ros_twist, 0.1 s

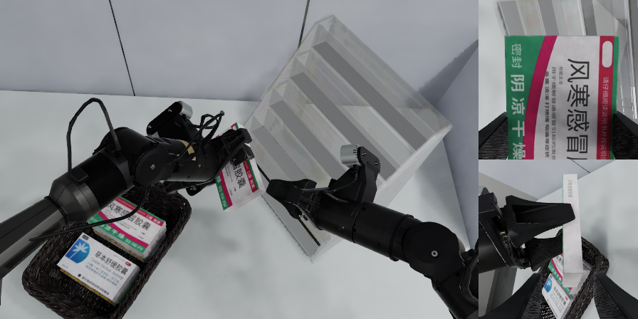R 265 -95 318, 55 70 -46, 15 -62 -77, 40. L 337 -15 269, 39 -54 -74, 23 -73 65, 70. Camera -20 -7 897, 50 -3 -86, 1 -100 4

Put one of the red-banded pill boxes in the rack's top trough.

right_twist: {linear: {x: 0.000, y: 0.000, z: 0.000}, angular: {x: 0.00, y: 0.00, z: 0.00}}
right_gripper: {position: 0.040}
left_twist: {linear: {x: 0.001, y: -0.004, z: 0.008}, angular: {x: 0.00, y: 0.00, z: 0.00}}
left_gripper: {position: 0.069}
